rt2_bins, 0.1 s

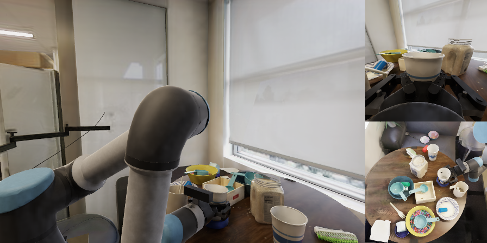R 552 -43 62, 89 44 -14, 44 -90 0, 68. Camera 161 -549 409, 44 89 -8, 90 -44 -1

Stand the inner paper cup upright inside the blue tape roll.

0 128 128 128 128 128 128 45
